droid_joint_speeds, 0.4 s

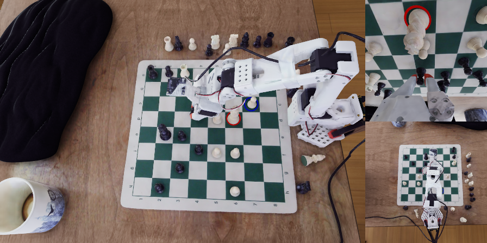R joints 7 0 29 37 91, 239 -27 39, 41 -8 -91, 15 99 -2, 10. Camera 226 196 575, 7 -36 -93, -99 5 -9

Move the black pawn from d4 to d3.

[-0.04, 0.51, -0.69, 0.16, -0.01, 0.97]
